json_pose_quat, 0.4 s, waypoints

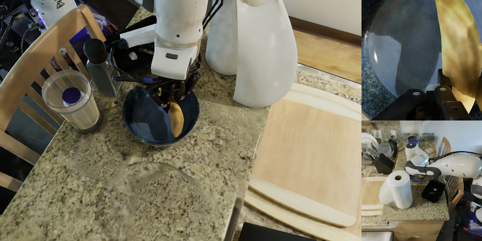R 684 -88 60, 7 -19 -98, 28 95 -17, 28. Camera 916 -320 641, -29 33 -90, 75 66 0
{"arm": {"position": [0.684, -0.088, 0.060], "rotation": [0.047, 0.137, 0.985, -0.091], "gripper": 0.028}}

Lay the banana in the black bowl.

{"arm": {"position": [0.684, -0.090, 0.044], "rotation": [0.057, 0.137, 0.985, -0.092], "gripper": 0.027}}
